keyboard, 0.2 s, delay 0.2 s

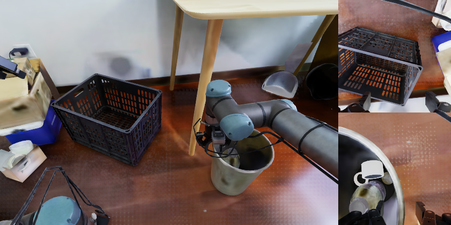R 187 627 461, 11 99 -1, -99 11 7, 55. L -532 326 542, 25 84 47, -96 17 22, 88. Camera 850, 0 67 74, 100 0 0

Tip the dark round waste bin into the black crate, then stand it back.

R> r2 x42
